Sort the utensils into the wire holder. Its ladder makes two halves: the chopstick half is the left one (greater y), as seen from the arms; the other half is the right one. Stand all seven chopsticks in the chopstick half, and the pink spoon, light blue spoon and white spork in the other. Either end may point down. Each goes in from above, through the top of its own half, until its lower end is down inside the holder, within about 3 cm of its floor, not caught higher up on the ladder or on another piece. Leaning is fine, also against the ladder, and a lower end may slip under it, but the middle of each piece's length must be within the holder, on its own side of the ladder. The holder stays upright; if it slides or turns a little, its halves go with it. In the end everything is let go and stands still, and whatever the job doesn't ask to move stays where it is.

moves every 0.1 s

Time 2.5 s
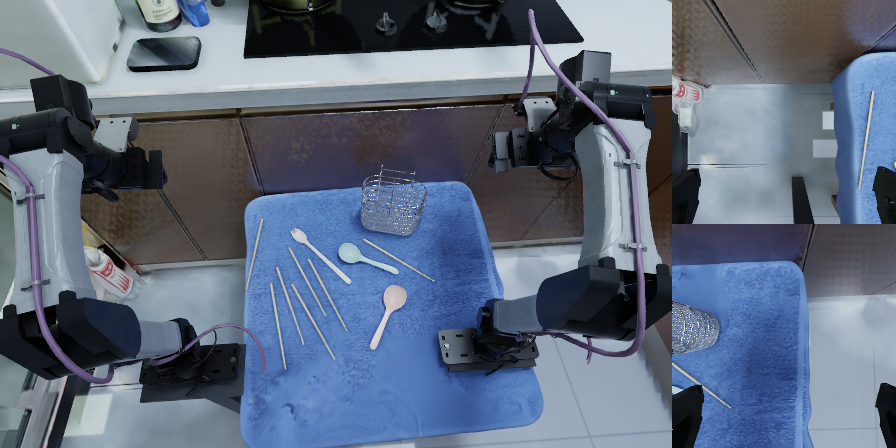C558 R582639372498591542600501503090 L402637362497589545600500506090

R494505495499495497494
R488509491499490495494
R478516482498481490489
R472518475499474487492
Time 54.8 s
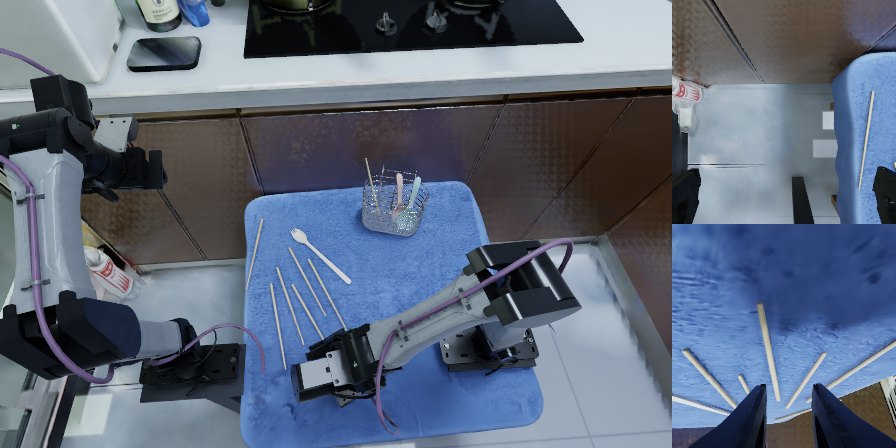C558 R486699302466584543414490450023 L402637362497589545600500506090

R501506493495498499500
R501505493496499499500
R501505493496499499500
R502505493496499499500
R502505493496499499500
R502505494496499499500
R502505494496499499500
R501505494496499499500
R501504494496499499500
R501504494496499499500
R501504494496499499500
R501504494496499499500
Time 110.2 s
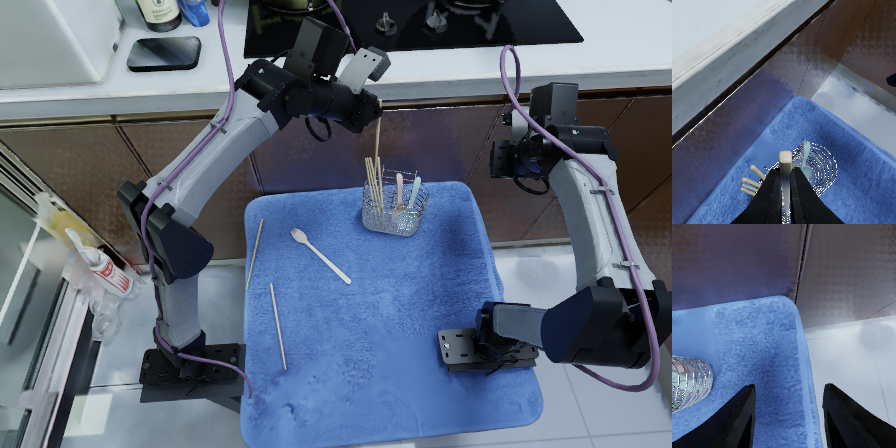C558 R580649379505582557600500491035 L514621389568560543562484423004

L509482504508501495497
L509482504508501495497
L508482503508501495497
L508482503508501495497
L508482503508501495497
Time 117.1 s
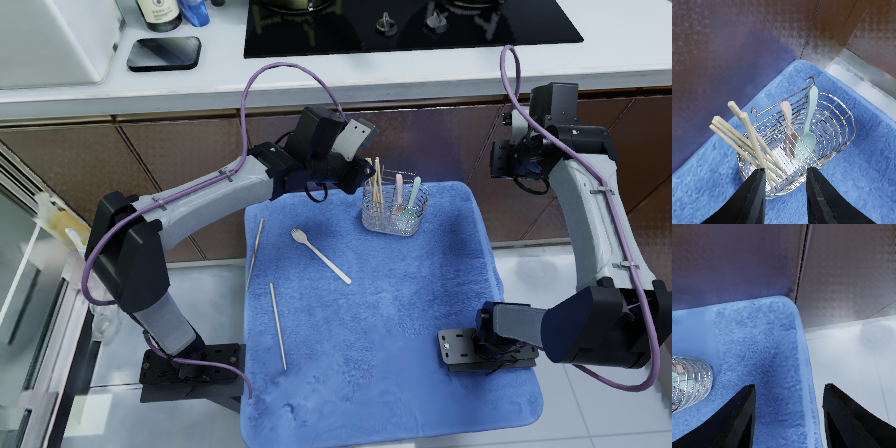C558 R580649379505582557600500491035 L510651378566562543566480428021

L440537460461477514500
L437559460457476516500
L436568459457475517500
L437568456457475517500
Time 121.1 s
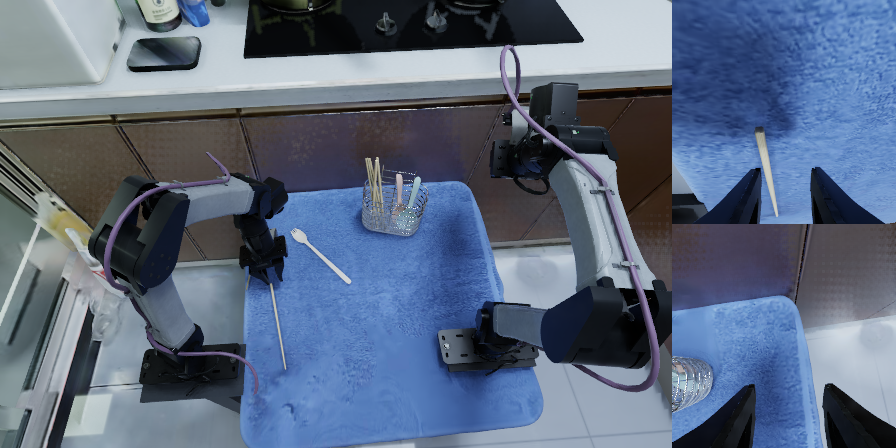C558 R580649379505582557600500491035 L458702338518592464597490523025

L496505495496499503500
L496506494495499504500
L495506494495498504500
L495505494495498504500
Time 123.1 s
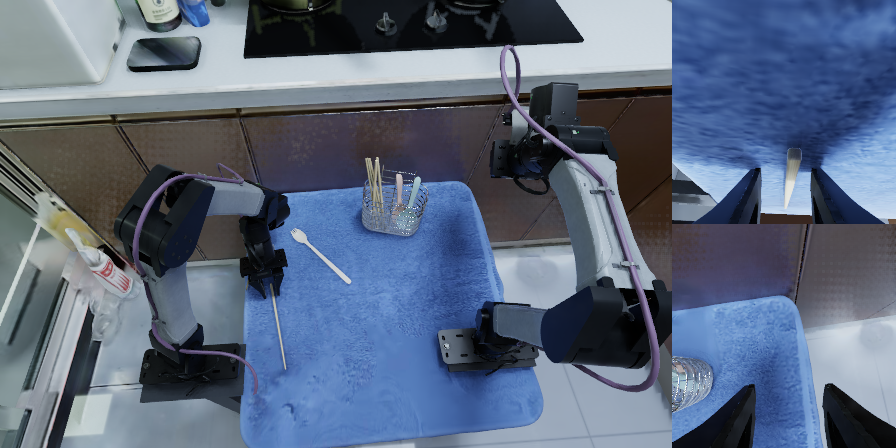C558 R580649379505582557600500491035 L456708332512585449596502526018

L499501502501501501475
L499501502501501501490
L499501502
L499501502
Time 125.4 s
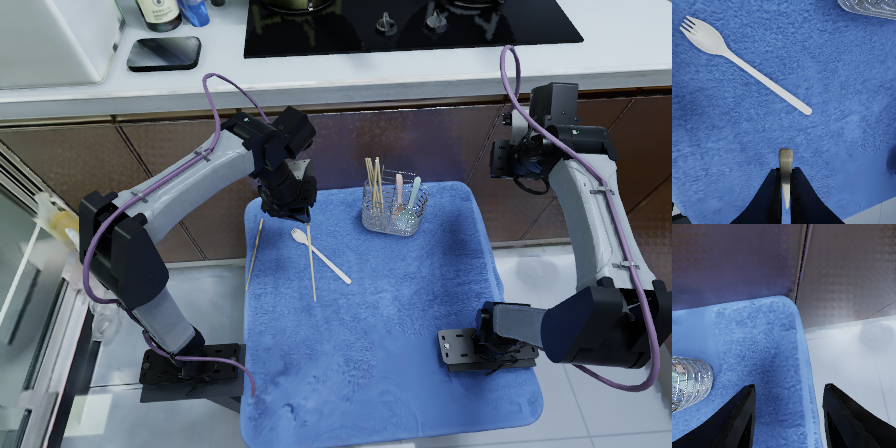C558 R580649379505582557600500491035 L480661358532595501594468488004

L541418532533517482497
L542420532533518483497
L543422533533518483497
L546423536534518483497
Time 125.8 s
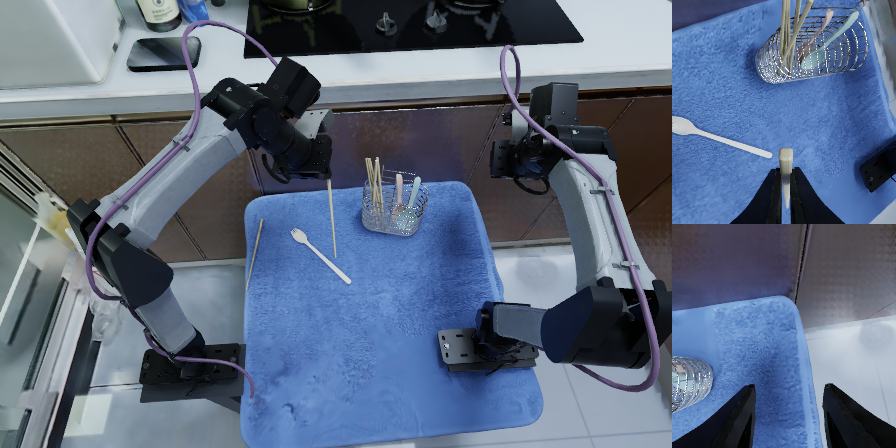C558 R580649379505582557600500491035 L492637367548585523585462463004

L550428540536519483497
L553428542539520483497
L553444543541520485497
L552458543541520487497
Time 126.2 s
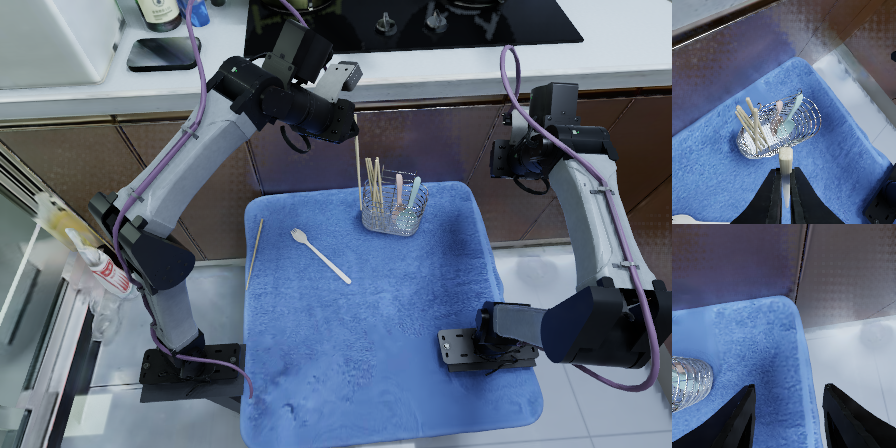C558 R580649379505582557600500491035 L505623379562569538573468439004

L544475536536517490497
L538485531532515492497
L527486521524511493497
L520480513518508493497
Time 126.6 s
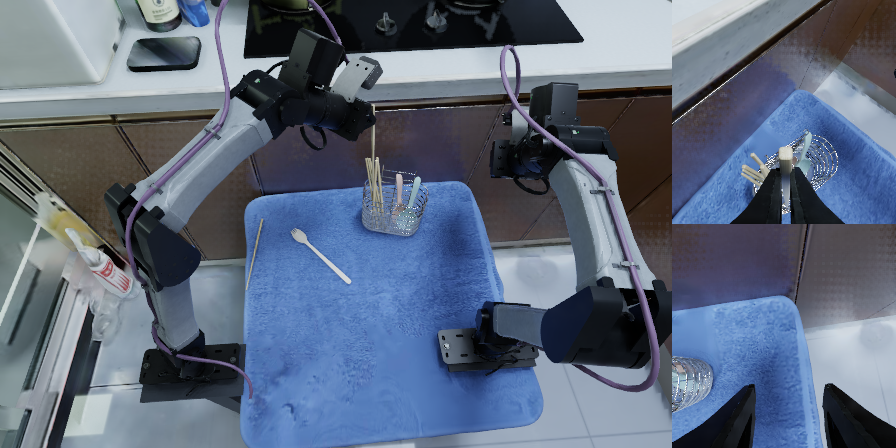C558 R580649379505582557600500491035 L512625387567560544565482426004

L515475507514505492497
L512476504511504493497
L510479503510504493497
L509481502509503494497
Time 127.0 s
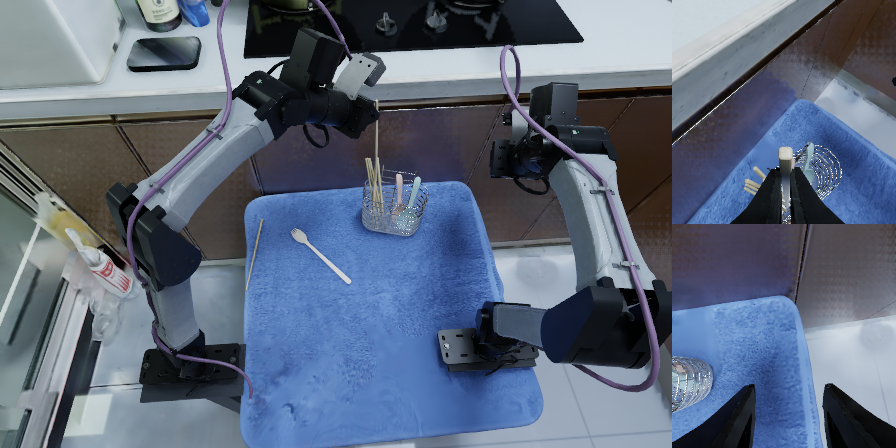C558 R580649379505582557600500491035 L513624389568558545564484424004

L509481502508503494497
L508480501508503494497
L508480501507503494497
L508480501507503494497
L508480501507503494497
L508480501507503494497
L508480501507503494497
L508481501507503494497
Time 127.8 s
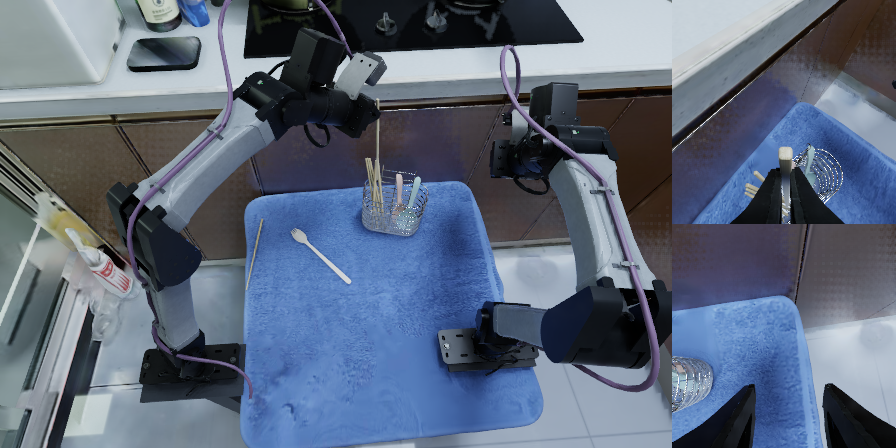C558 R580649379505582557600500491035 L514623389569556546563485424004

L506483500506502495497
L504486499505502496497
L503489499503502497497
L502490499503502497497
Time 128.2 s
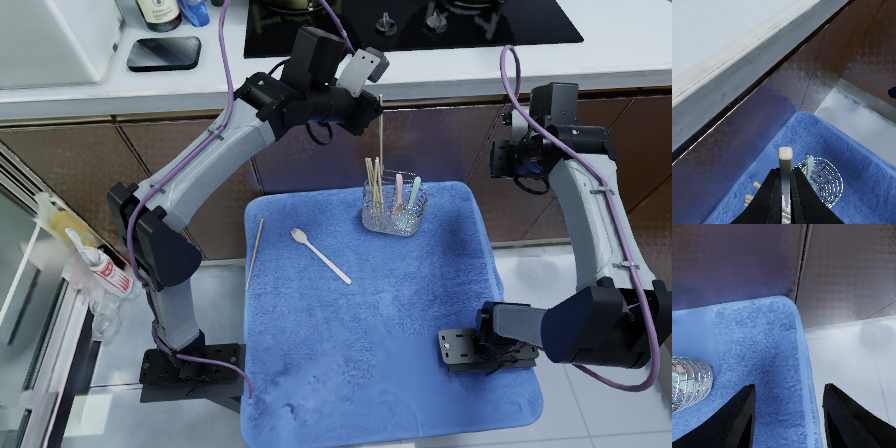C558 R580649379505582557600500491035 L515621390570553547562486423004

L501491498502501497497
L501491498502501497497
L501492498502501497497
L501492498501501498497
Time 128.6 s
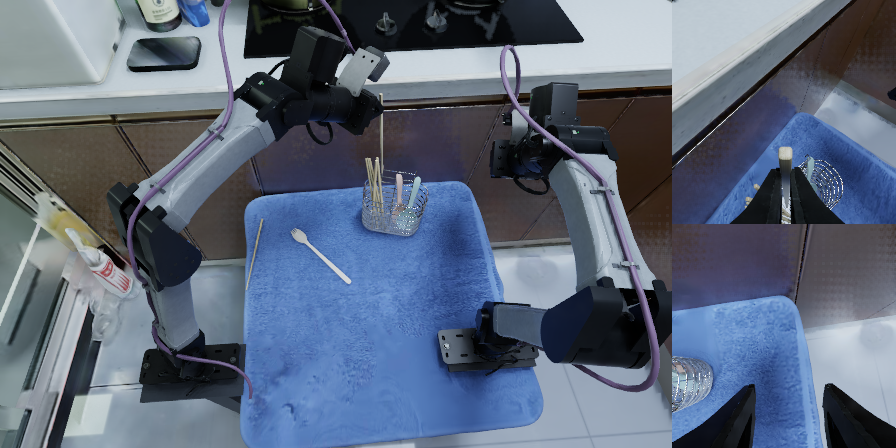C558 R580649379505582557600500491035 L515621390571553547562487423004

L500493498
L500493497
L500493497
L500502496501502498497
L500510494501503498497
L501522492501503498497
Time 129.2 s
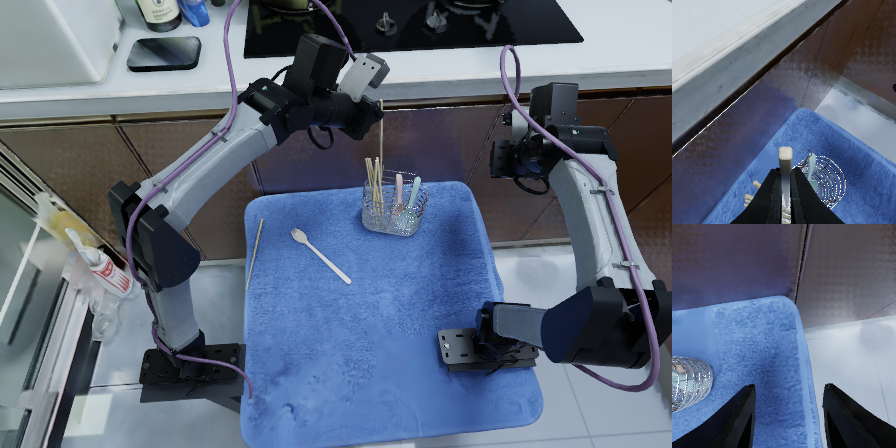C558 R580649379505582557600500491035 L515626390570555546562486423004

L502521491503503496497
L504521491505502494497
L506521491506502493497
L507524493507502492497
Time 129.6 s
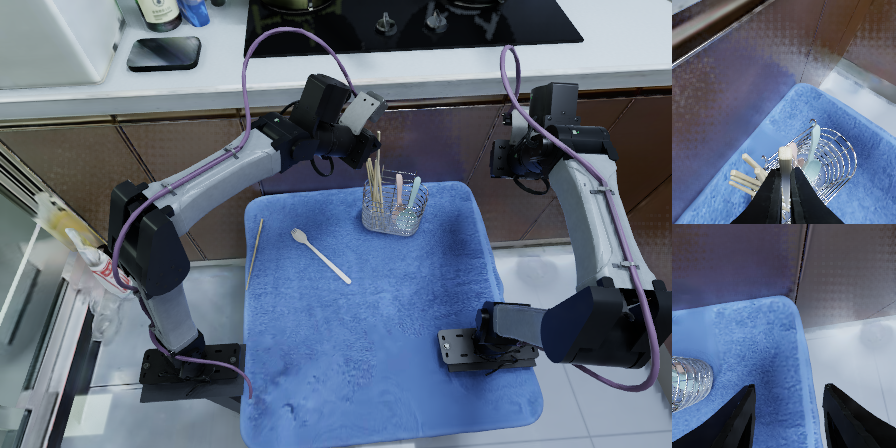C558 R580649379505582557600500491035 L516643386569558543561486422004

L508526495507501492497
L508526497507500492497
L508523498507499492497
L508514500507499492497
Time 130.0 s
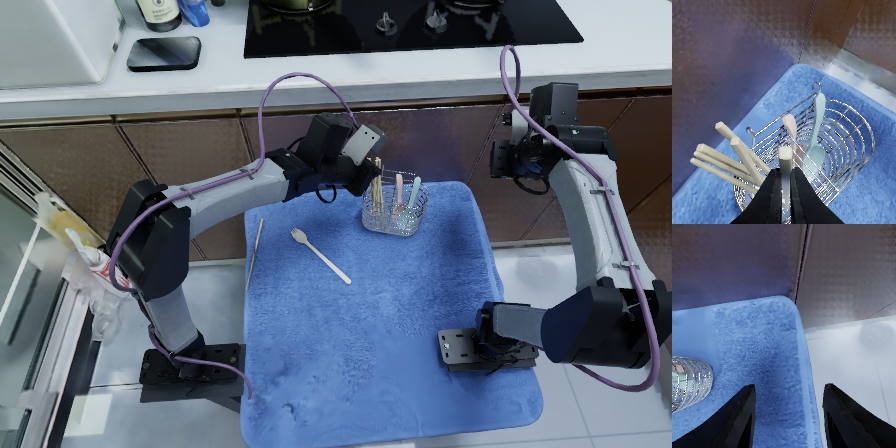C558 R580649379505582557600500491035 L517659383570557543559486421004

L507510502506499493497
L505500504505499494518
L504498504503498495518
L502498503501499496514
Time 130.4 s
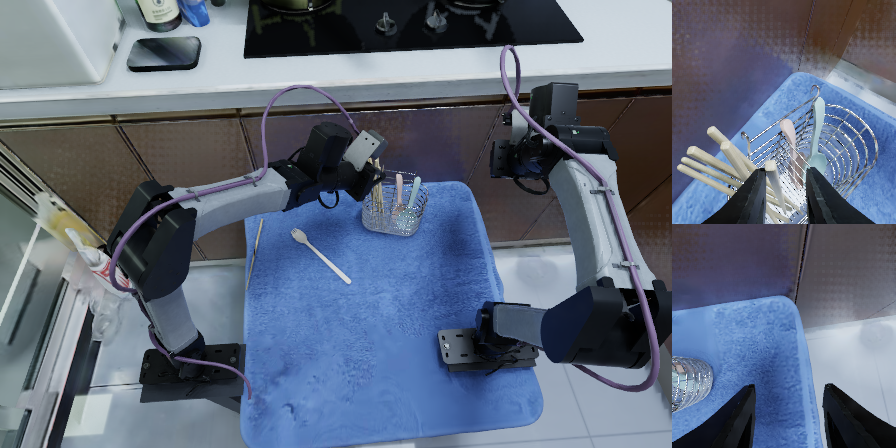C558 R580649379505582557600500491035 L518660384573552545559488420020

L501501501
L500504500
L499505500
L499505500
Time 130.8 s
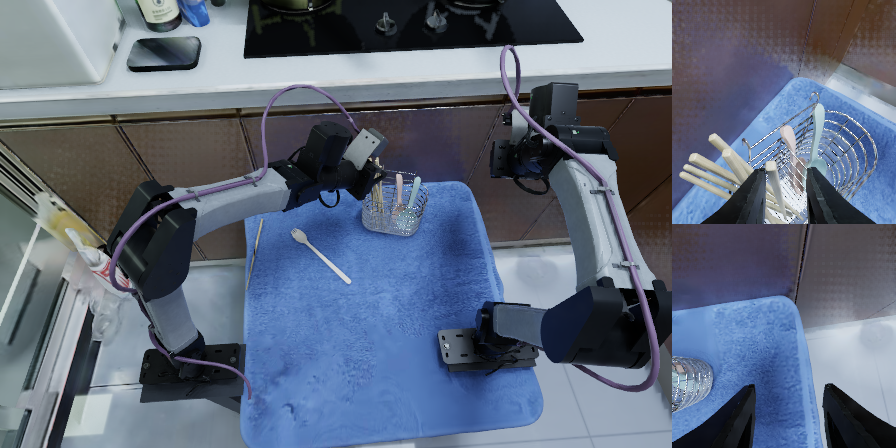C558 R580649379505582557600500491035 L519659384573550546559488420021

L499506500
L499506500
L499506500
L499506500
L499506500
L499505500
L499503501
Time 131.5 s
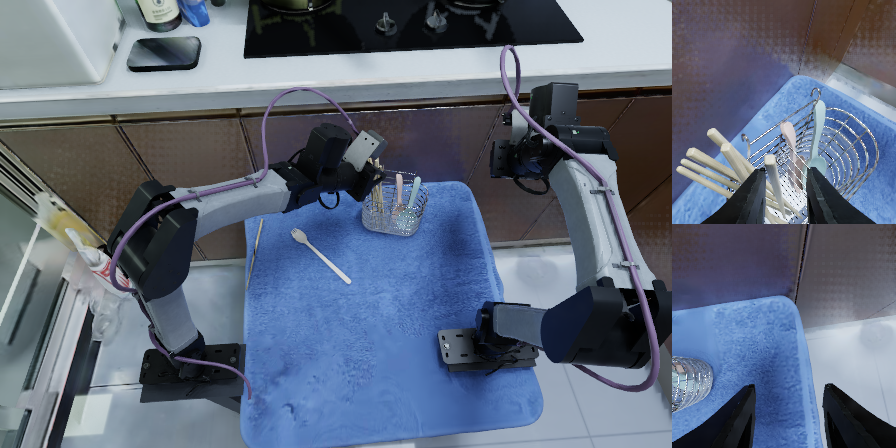C558 R580649379505582557600500491035 L518660384573551546559487421021

hold
hold
hold
L496491497500500501500
L493481494501501502500
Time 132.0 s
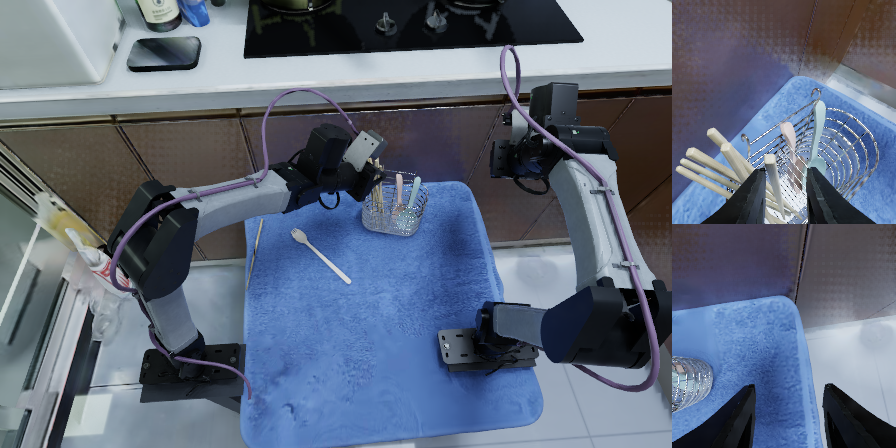C558 R580649379505582557600500491035 L518661384573551546559486421021

L486472481503507510500
L481459469506513517500
L478458458510521525505
L476469450511526531505
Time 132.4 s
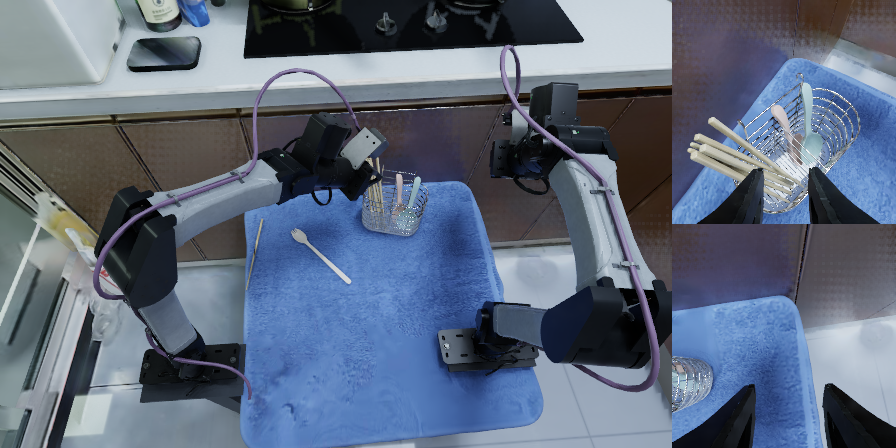C558 R580649379505582557600500491035 L515653378569560540552498414024

L475502447510530538505
L472530450509530544500
L472547457508530546500
L474552465509531546500
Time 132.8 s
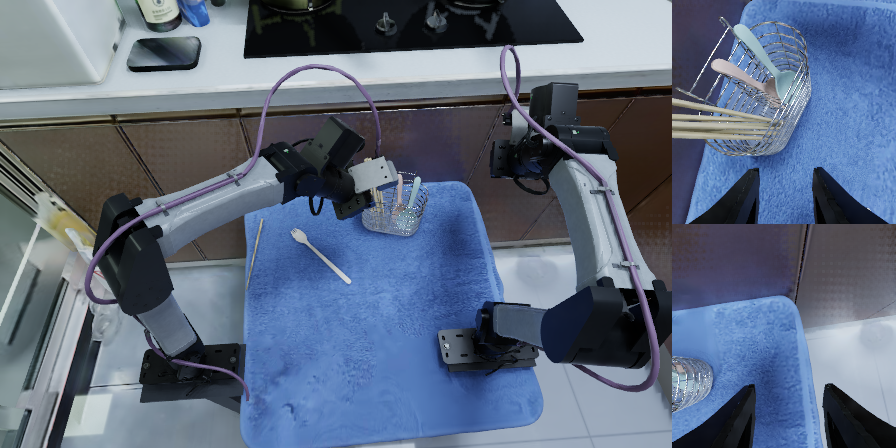C558 R580649379505582557600500491035 L512659364553580528522520404027

L477556472509531546500
L476556475510531546500
L477552477510531545505
L478548478510531544505
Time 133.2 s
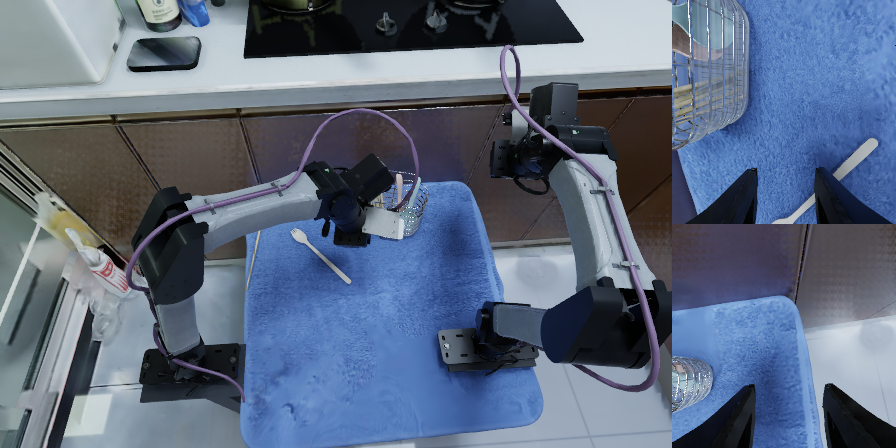C558 R580649379505582557600500491035 L509679355522595523482527405030

L478546480510531544500
L477545481509531544500
L476539483508528541500
L476533486507525538500
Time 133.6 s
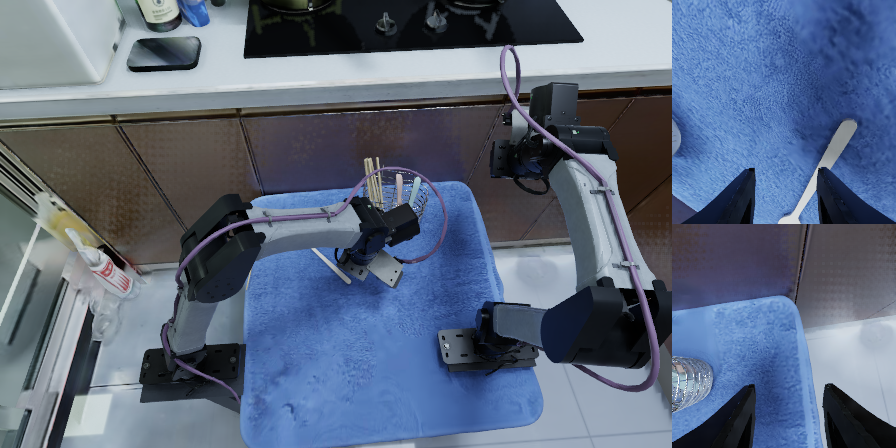C558 R580649379505582557600500491035 L507697348492596528446519418032

L479521491506520531500
L482513494505516526500
L485501498504511518500
L487495500502507512500
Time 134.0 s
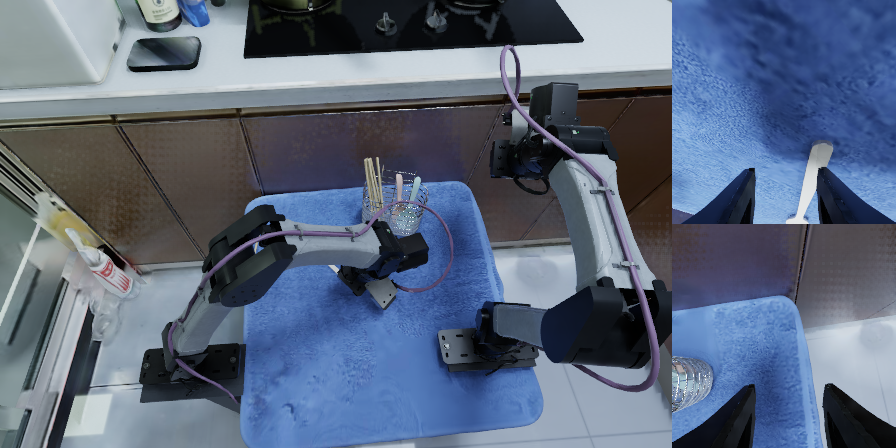C558 R580649379505582557600500491035 L505704345478591534432511428032

L488491500501504509500
L488491500500503508500
L489491499500502507500
L489492498499502507500
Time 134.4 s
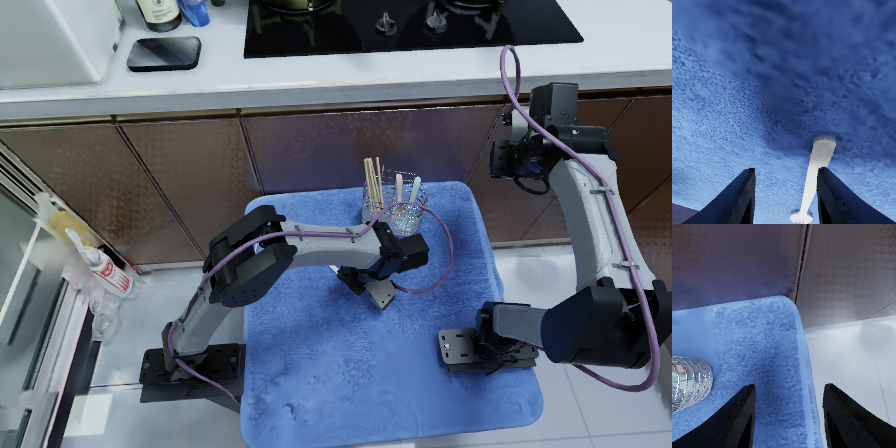C558 R580649379505582557600500491035 L505704346477591536430511429032

L489492498499502507500
L489492498499502507500
L489492498499502507500
L489492498499501507500
L489492497499501507500
L490493498499501506500
L490494497499501506500
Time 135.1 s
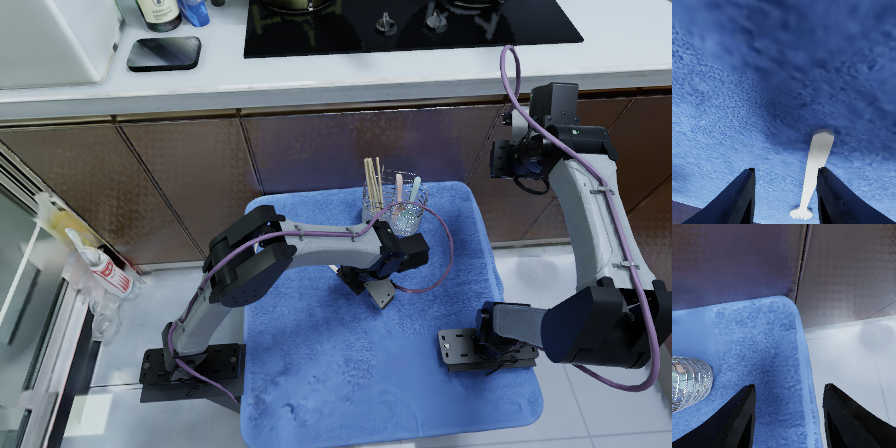C558 R580649379505582557600500491035 L504703346476590536430510429032

L491494497499501506500
L491495498499501505500
L491495498499501505500
L491495497499501505500
L491495497499501505500
L491495497499501505500
L491495498499501505500
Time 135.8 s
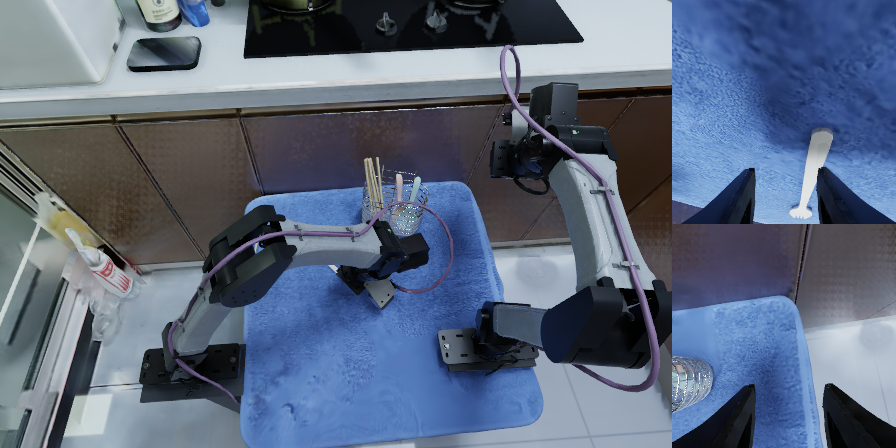C558 R580649379505582557600500491035 L504703346476590536430509429032

L491495498499501505500
L492495498499501505500
L493496498499501504500
L494496498499501504500
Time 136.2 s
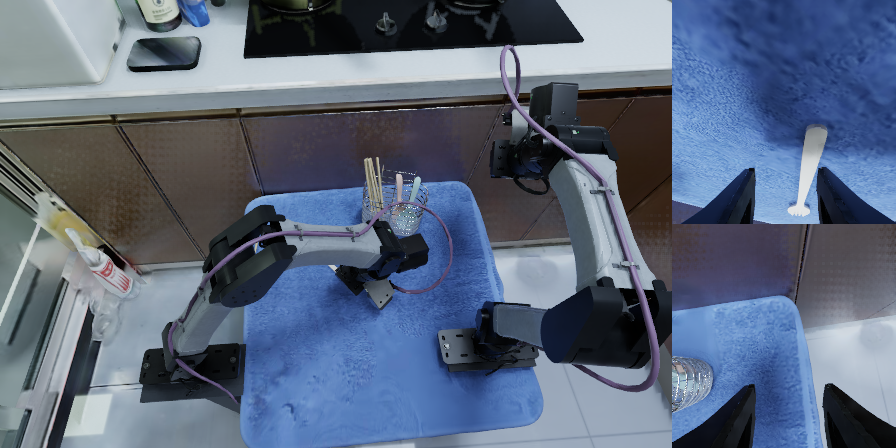C558 R580649379505582557600500491035 L503703345475590536430508430032

L495496498499501503500
L495496498499501503500
L493498498499501505500
L491500497499501506500
L489502497498501507500
L488504496498501508500
L487506496497501509500
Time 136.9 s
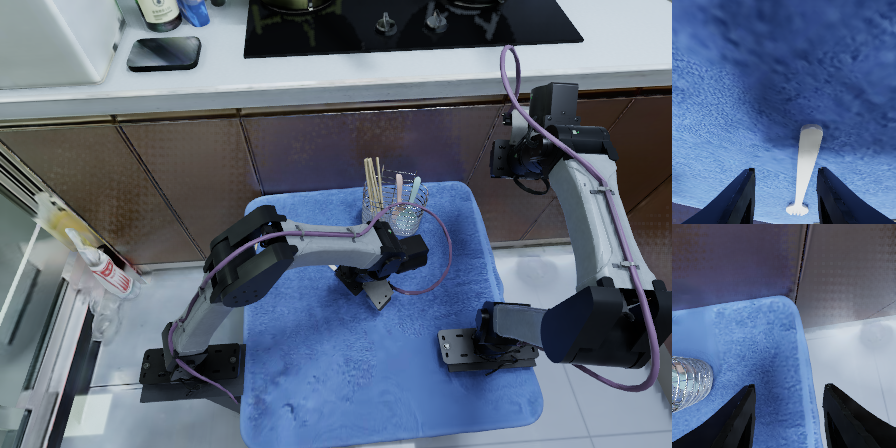C558 R580649379505582557600500491035 L502704345473590535429506430032

L486506495497500509500
L487506496498500509500
L489506496498500508500
L490505497498501507500
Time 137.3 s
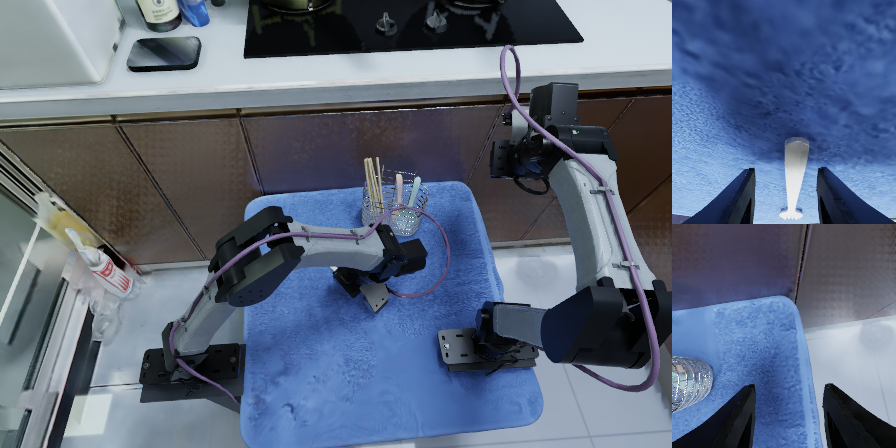C558 R580649379505582557600500491035 L501706345469589534429502430032

L491505497498501507500
L490505497498501507500
L491505497498500507500
L490506496498500507500
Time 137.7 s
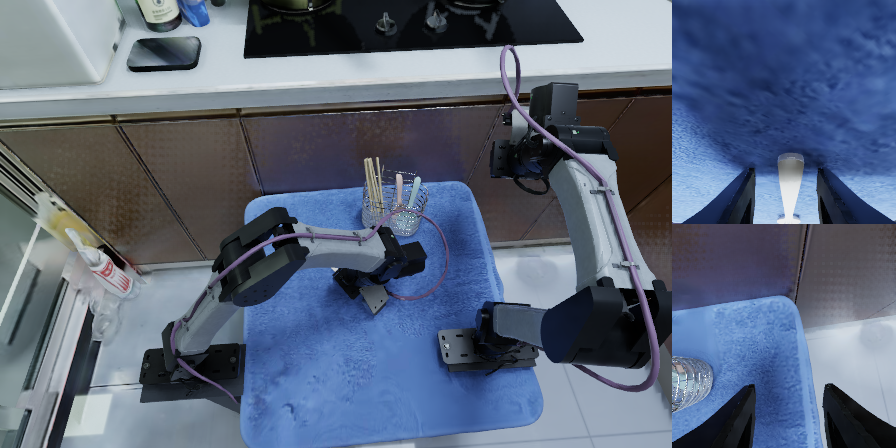C558 R580649379505582557600500491035 L500708344467588533429500430032

L490506496498500507500
L490507496498500507500
L500500500500500500500
hold
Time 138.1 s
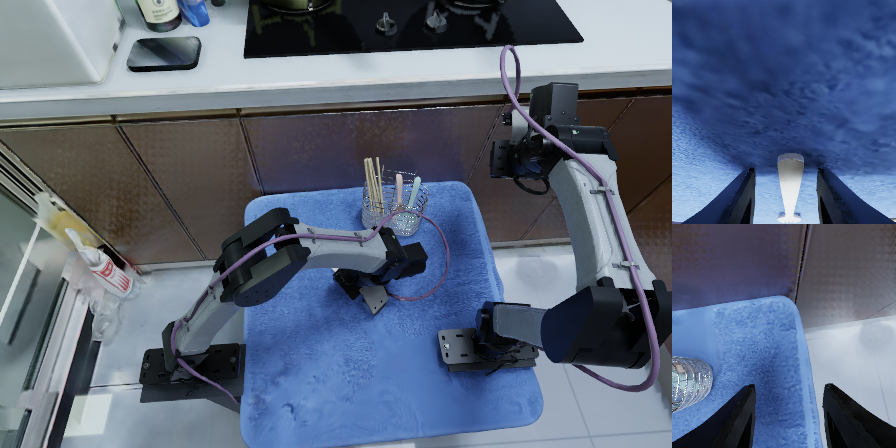C558 R580649379505582557600500491035 L500708344466588534429499430032

hold
hold
L500500500500500500468
L500501500500500500468
L499500499500500500487
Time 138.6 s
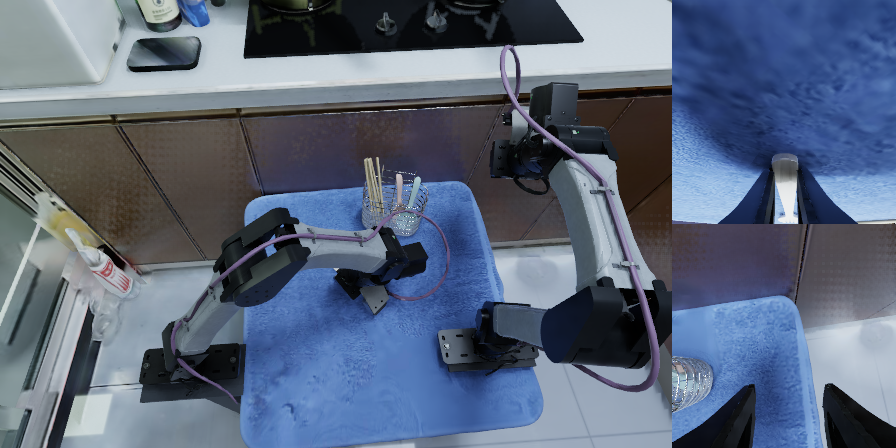C558 R580649379505582557600500491035 L500708345467588534428500430011

L498500499499500501490
L498500499499500501490
L498501499499500501490
L498490499
L498480499
L503461500498495494490
L507443501498490488490
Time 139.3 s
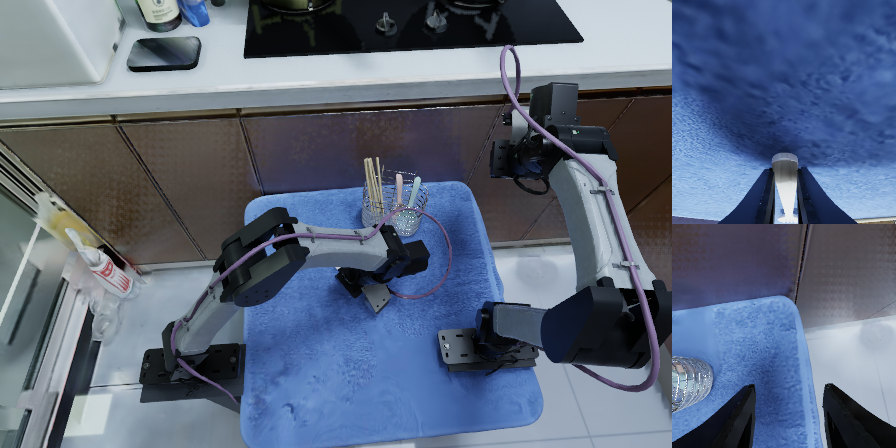C558 R580649379505582557600500491035 L502705345468589534429501429011

L513423503496484477490
L517410505495478469490
L519408506493474464490
L520413503491472463490
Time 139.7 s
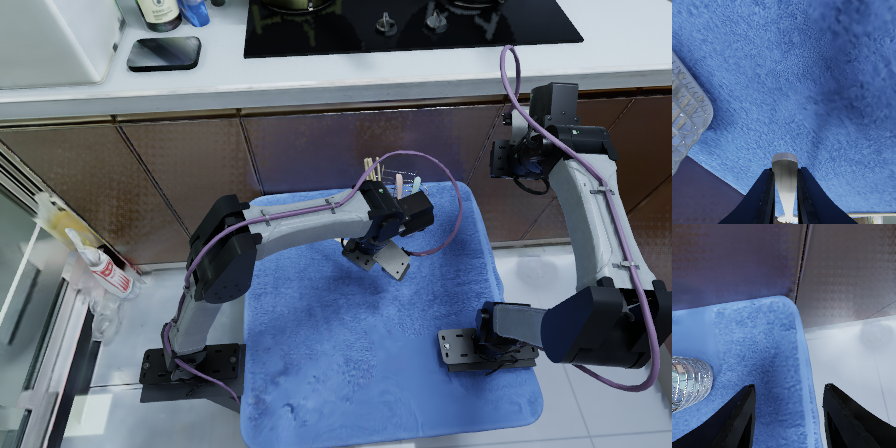C558 R580649379505582557600500491035 L510680350493595529448522417011

L520421500488472463490
L521424498487473462490
L522423498486473460490
L524419499486473459490
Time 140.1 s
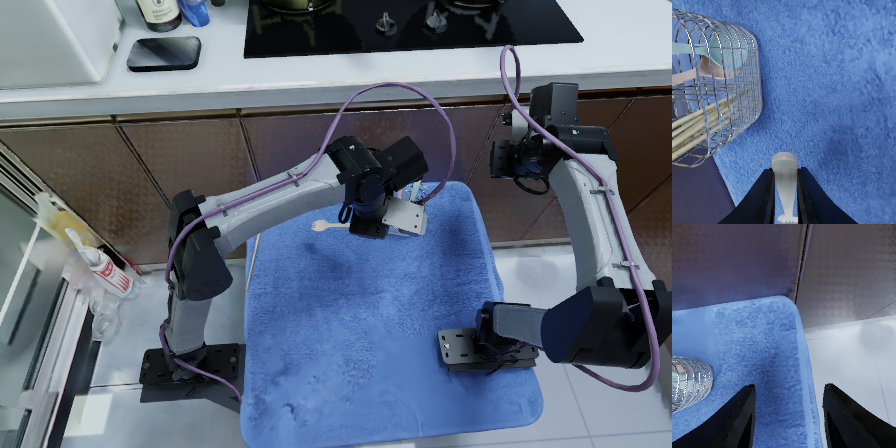C558 R580649379505582557600500491035 L517659353521595523481527406011

L526414501487473457490
L529412504488473455490
L529411507488473455490
L530408510489472454490
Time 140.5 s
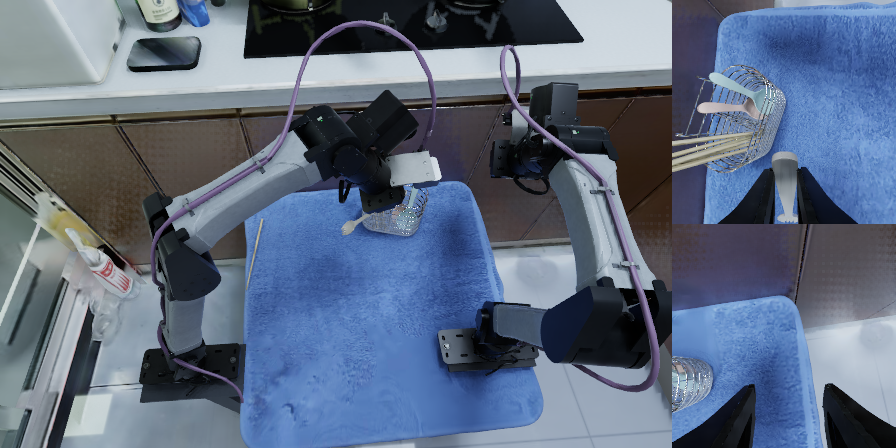C558 R580649379505582557600500491035 L524638355550583525517519403011

L530411520492472453490
L527416527494471453490
L520432540500473458490
L515446550505474462490
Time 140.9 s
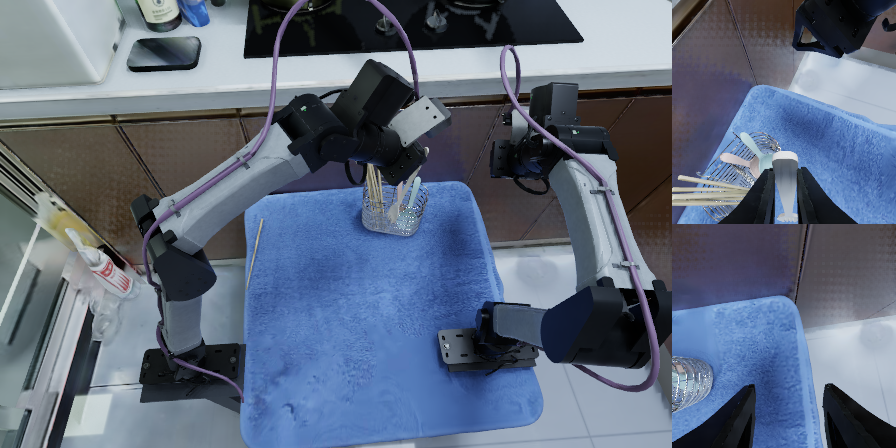C558 R580649379505582557600500491035 L532622363568563537546503411011

L508463548508479471490
L504470544510484477490
L501468528510490482490
L500465516509494486490
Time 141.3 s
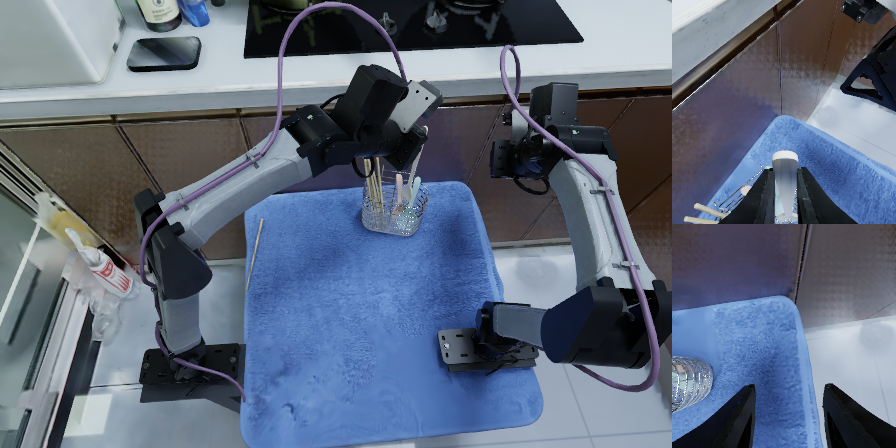C558 R580649379505582557600500491035 L533623375569552550559499419011

L498464507507497488490
L497466503506498490490
L496470501505498491490
L495471501504498492490
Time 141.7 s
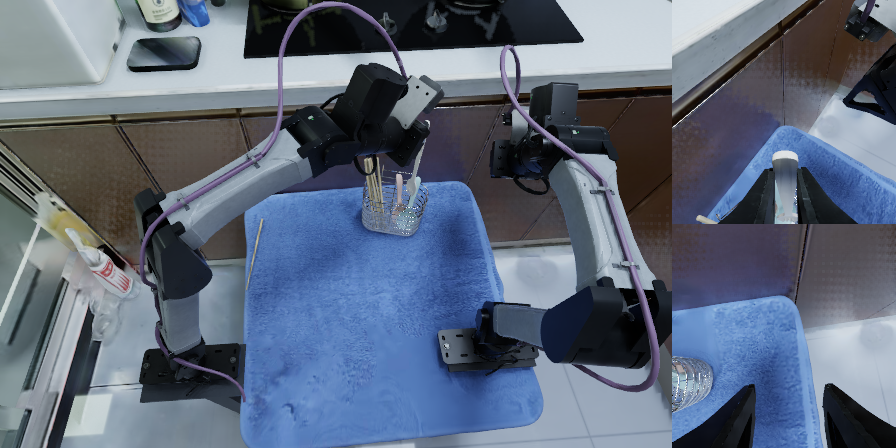C558 R580649379505582557600500491035 L534622376570548552560499420011

L495473500504498493490
L495473500504499493490
L495473500504499493490
L495473500504499493490
L495473499504499493490
L495473500504499493490
L495473500504499493490
L495473500504499493490
L495473500504499493490
L495473500504499493490
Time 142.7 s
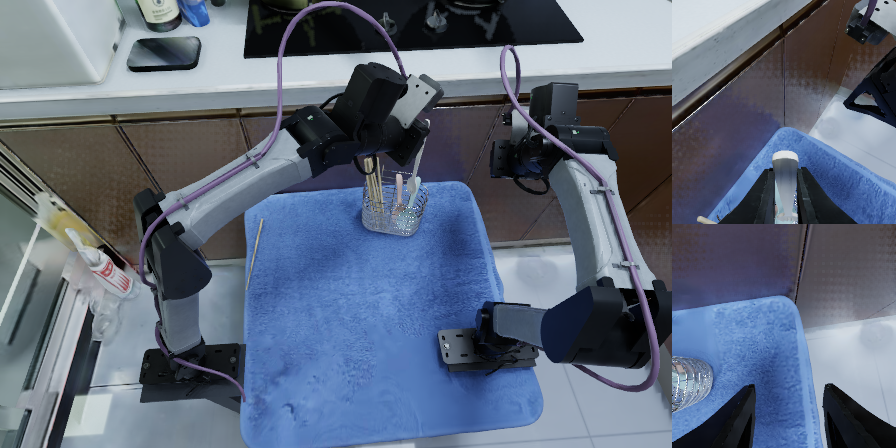C558 R580649379505582557600500491035 L534620376571547553560499420011

L495475500504499493490
L496481500503499495490
L499490501501499497490
hold
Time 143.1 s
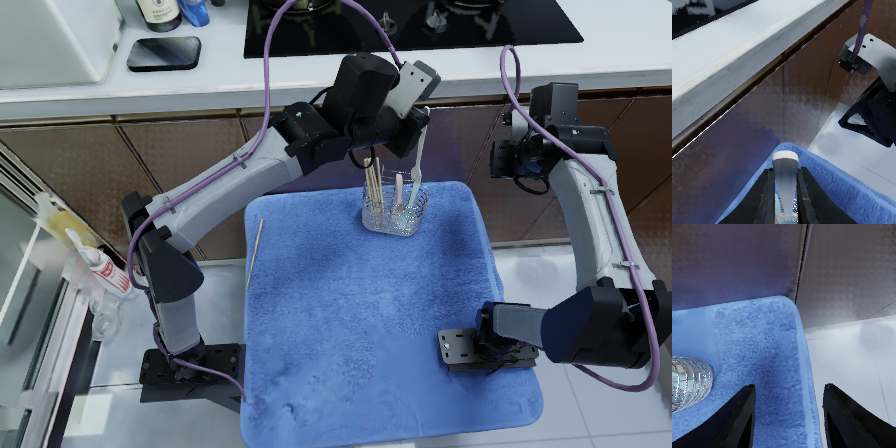C558 R580649379505582557600500491035 L533614376573541555561498421011

L501504502
L501504502
L501504502
L501504502
L502504502
L502512503500500502490
L502519503
L503529504499500504490
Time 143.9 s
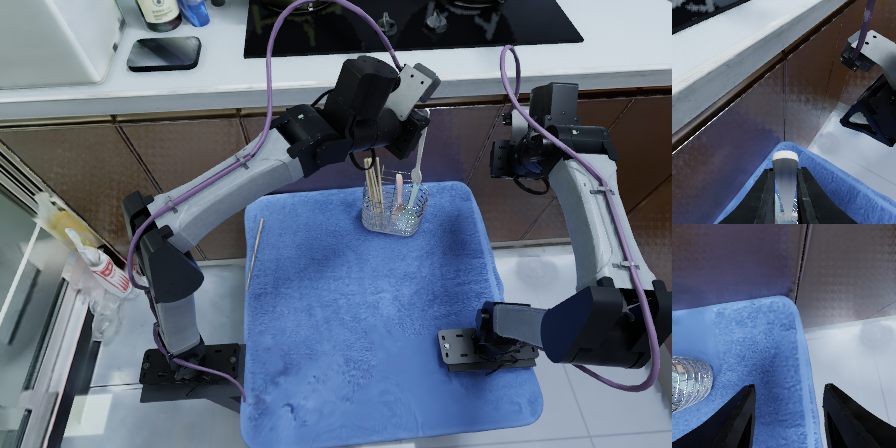C558 R580649379505582557600500491035 L533617376572542555561498421011

L503534504499500505490
L504535504499500504490
L507541505498501505490
L508548505497501505490
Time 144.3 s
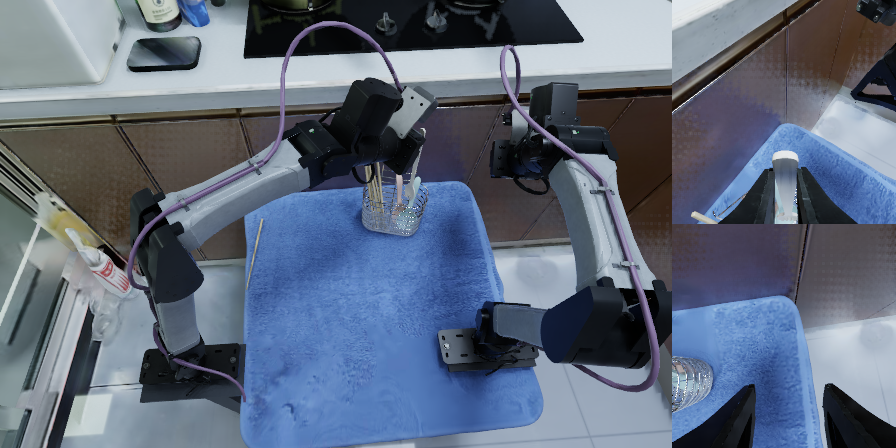C558 R580649379505582557600500491035 L533628377570547553561498421011

L510550506497501505490
L511558507496501506490
L513564507496501507490
L511566505496501506490
